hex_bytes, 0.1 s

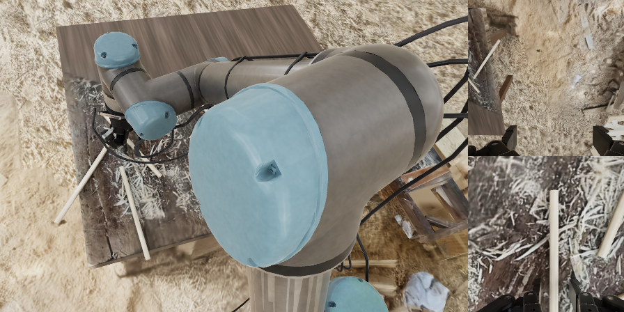R -121 746 445, 0 100 0, -71 0 -70, 36. L -437 323 148, -16 87 46, -93 2 -37, 87. Camera 763, 17 85 50, 98 -19 0

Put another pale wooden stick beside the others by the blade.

800800800800800800FFF800800800800800800017
